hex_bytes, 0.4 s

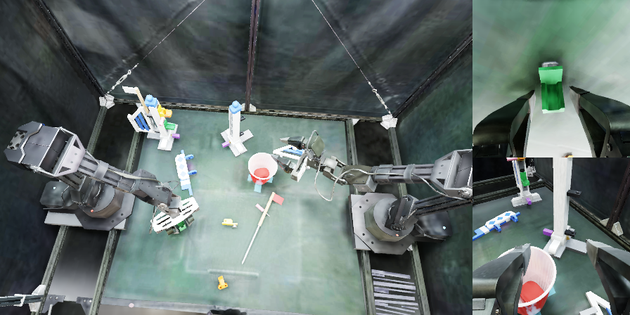R 147 805 403, -84 21 51, 52 -1 86, 60. L -171 967 175, 10 98 -16, 85 0 53, 37. Camera 984, 1 91 42, 100 -1 0

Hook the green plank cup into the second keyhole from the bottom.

80080080080080080000080E7F88198008008005DF
